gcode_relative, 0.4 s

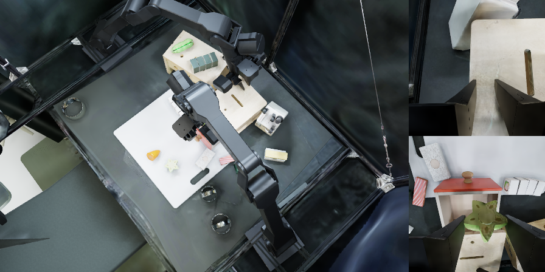R 55 -35 171, 12 10 -99, -1 100 10, 42. L 259 -27 124, 6 -51 -86, -100 -3 -5, 21. Camera -137 -273 1061, 18 20 -96, 76 -65 0

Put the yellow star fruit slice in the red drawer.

T1 G91 G1 X6.1 Y-2.6 Z-8.7 A-1.4 B-0.6 C0.2 S34.9
T2 G91 G1 X0.0 Y0.0 Z0.0 A0.0 B0.0 C0.0 S21.9
